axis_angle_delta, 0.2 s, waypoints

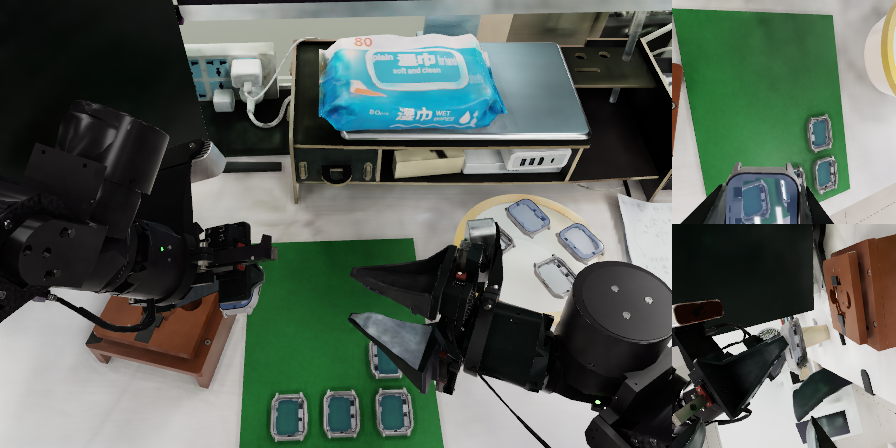R 302 -15 186, 43 90 -11, -23 -1 -97, 48. L 343 95 158, 33 -46 -82, -17 -89 43, 36. Camera 72 19 604, 59 -3 -80, -5 -100 0

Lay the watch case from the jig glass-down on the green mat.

right position: 0.0 0.0 0.0; gripper: 4.8
left position: -1.0 -2.2 0.7; rotation: -0.93 0.29 0.23 9.5; gripper: 2.6
